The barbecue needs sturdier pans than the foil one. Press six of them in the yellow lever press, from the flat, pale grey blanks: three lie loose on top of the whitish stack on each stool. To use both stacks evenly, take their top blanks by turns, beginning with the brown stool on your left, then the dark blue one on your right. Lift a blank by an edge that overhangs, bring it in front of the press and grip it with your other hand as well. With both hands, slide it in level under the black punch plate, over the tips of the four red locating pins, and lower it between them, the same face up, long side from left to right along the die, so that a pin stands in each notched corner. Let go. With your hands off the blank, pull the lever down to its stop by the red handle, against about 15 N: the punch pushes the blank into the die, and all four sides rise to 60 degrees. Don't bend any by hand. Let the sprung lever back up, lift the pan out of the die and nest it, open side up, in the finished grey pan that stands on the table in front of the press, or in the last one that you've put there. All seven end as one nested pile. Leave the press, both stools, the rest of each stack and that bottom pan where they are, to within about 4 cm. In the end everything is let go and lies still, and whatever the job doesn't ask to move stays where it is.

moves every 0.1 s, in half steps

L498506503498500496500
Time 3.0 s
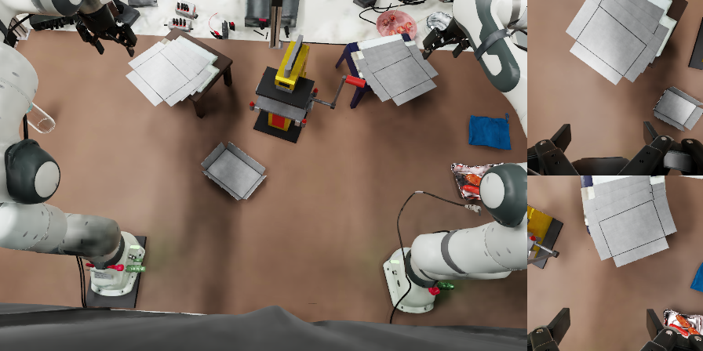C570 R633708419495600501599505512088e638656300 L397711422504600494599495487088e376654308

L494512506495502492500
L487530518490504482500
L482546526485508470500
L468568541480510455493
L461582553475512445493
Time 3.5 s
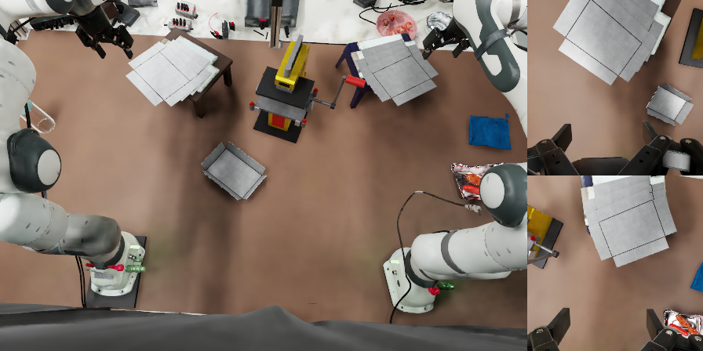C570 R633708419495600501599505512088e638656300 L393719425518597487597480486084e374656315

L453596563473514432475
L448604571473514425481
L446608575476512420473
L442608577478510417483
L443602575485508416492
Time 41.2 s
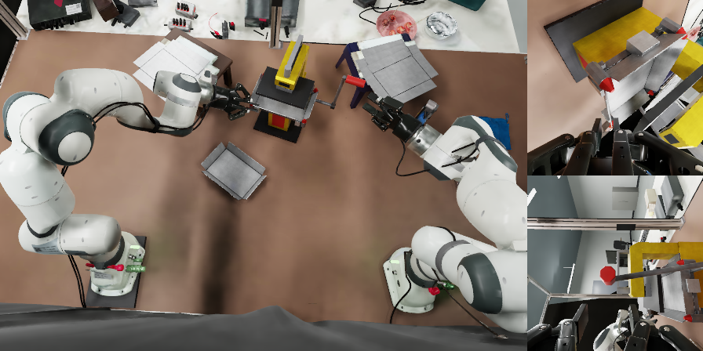C570 R584731398426502567502600499052e620658259 L499771415588548505529440575017e387668339

R491490476502494504500
R492490481502494504500
R490490485502494504500
R490490485501494505500
R492494486
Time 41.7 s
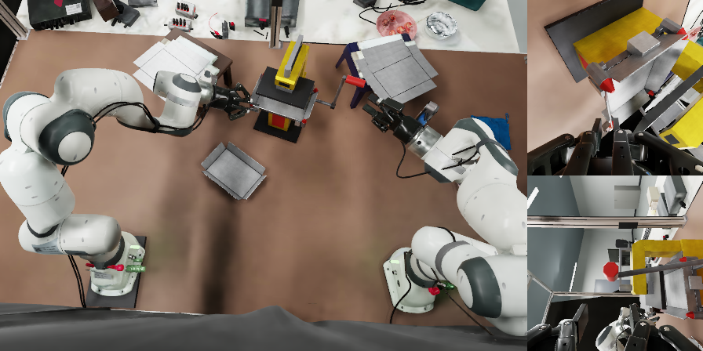C570 R584730396425500566500600500052e620658257 L499771415588548505529440575017e387668339

R495498490
R497498493
hold
hold
hold
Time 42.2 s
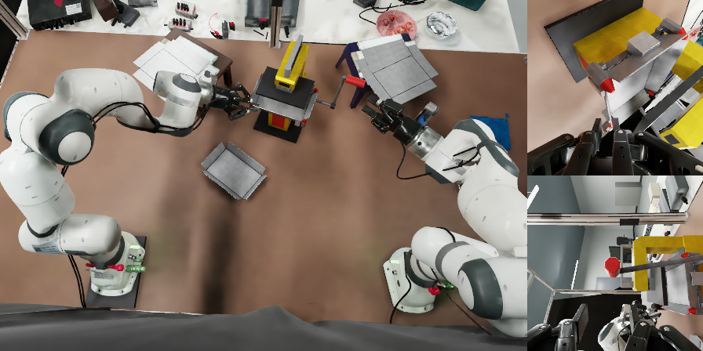C570 R583730395424499565500600500052e620658257 L499771415588548505529440575017e387668339

hold
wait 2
R509504505499498497500 L505506503
R517508510498494496500 L510514506
R540514526496486495500 L522530513499500502500
R564518545496480495500 L533546520
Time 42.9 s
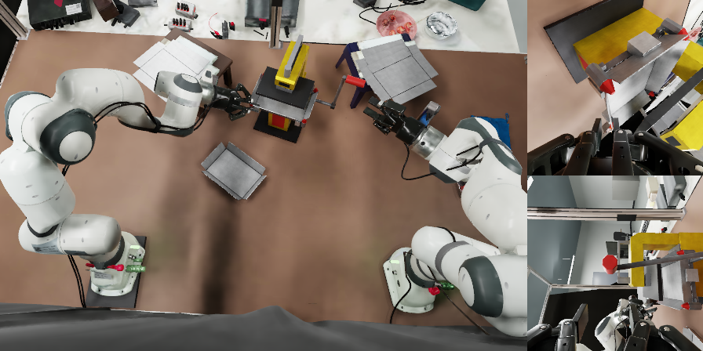C570 R585731394421503561503600499052e622658260 L500772416587549505529440575017e387669340

R598530573492472493500 L534546521
R623540595491464492500 L532544521496500500500
R646552611489456491500 L521530520
R659560624489452491500 L511518516
R666568628489450491500 L507508511
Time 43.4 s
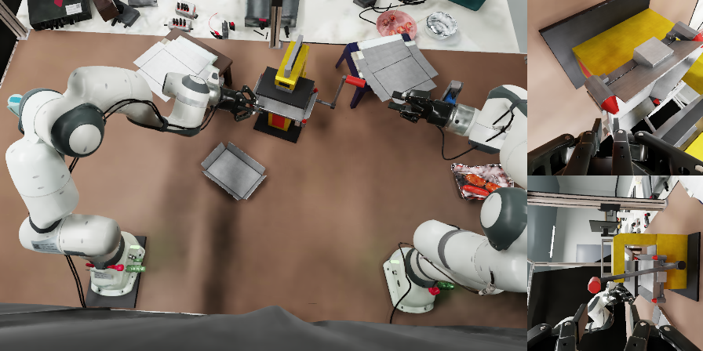C570 R608736403410516539515599494052e636655286 L504778418587549504529441576017e389673346

R667572629491448492500 L505504508
R668572624493448491500 L504504505497498501500
R668572620495450492500 L502504504
R670570617497454493500 L502504501496500502493
R672568610499456495500 L502504501496500502493
